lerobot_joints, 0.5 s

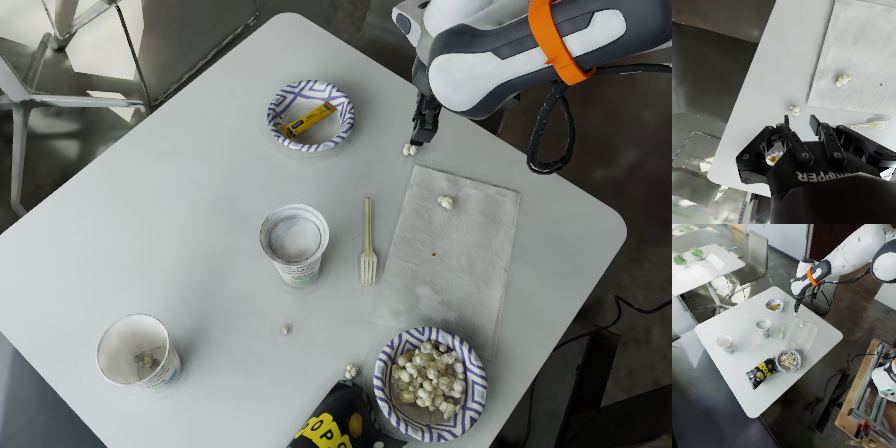R joints -5 40 -7 -104 13 146 -42, 653 -123 69, 6 3 -100, -36 93 1, 42. Camera 503 401 765, 23 -39 -89, -86 -51 1
{"j1.pos": -4.8, "j2.pos": 39.5, "j3.pos": -6.7, "j4.pos": -104.1, "j5.pos": 12.7, "j6.pos": 146.3, "j7.pos": -41.9, "grip.pos": 48}

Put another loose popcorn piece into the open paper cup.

{"j1.pos": -6.1, "j2.pos": 46.8, "j3.pos": -4.9, "j4.pos": -100.7, "j5.pos": 12.6, "j6.pos": 150.2, "j7.pos": -45.1, "grip.pos": 49}
